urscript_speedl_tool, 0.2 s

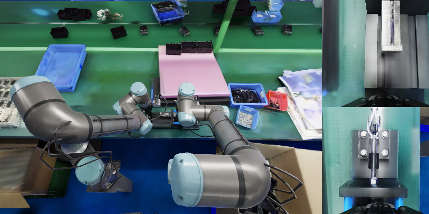R 114 953 455, -1 100 0, -1 0 -100, 0. L -72 999 495, 14 99 0, -1 0 -100, 0. Camera 1039, 0 87 49, 100 0 0

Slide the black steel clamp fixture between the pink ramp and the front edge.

speedl(in_tool([0.090, 0.000, -0.044, 0.00, 0.00, 0.00]), a=5) # right
rq_move(255) # right
speedl(in_tool([0.093, -0.007, -0.044, 0.00, 0.00, 0.00]), a=5) # left
rq_move(254) # left
